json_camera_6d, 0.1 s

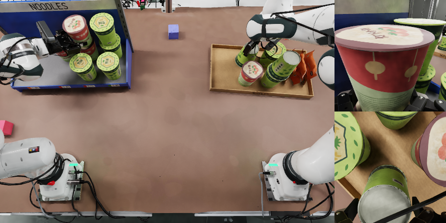R 443 -326 1113, 1 35 94, -70 67 -24, 90. L -412 -362 1017, 80 -40 45, 56 77 -30, 78. Camera 1034, -1 -35 -94
{"right": {"position": [0.443, -0.326, 1.113], "rotation": [0.713, 0.654, -0.253, -0.701, 0.672, -0.238], "gripper": 0.090}, "left": {"position": [-0.412, -0.362, 1.017], "rotation": [0.227, -0.494, -0.840, 0.563, 0.770, -0.301], "gripper": 0.078}}

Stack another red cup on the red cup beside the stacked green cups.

{"right": {"position": [0.443, -0.326, 1.113], "rotation": [0.713, 0.654, -0.254, -0.701, 0.672, -0.238], "gripper": 0.090}, "left": {"position": [-0.413, -0.363, 1.015], "rotation": [0.223, -0.493, -0.841, 0.563, 0.769, -0.302], "gripper": 0.038}}
